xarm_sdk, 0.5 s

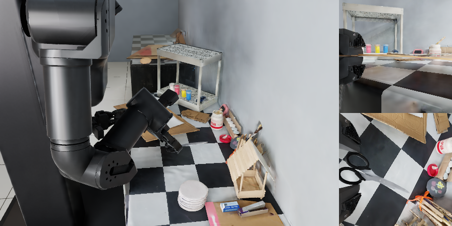R 235 91 98, 46 30 -84, 54 -84 0, 62. L 53 451 50, 91 41 -8, -7 -3 -100, 3. Camera 139 -767 700, 9 88 -47, 99 -10 -1
right.set_servo_cartesian([235.3, 91.4, 98.3, -179.9, -33.2, 32.9])
right.set_gripper_position(638)
left.set_servo_cartesian([52.7, 451.3, 49.8, -94.4, 0.3, -65.7])
left.set_gripper_position(29)

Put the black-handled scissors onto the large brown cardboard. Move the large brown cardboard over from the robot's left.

right.set_servo_cartesian([221.1, 137.1, 96.9, -180.0, -33.1, 41.7])
right.set_gripper_position(491)
left.set_servo_cartesian([114.4, 366.8, 46.2, -98.1, -0.1, -85.1])
left.set_gripper_position(0)
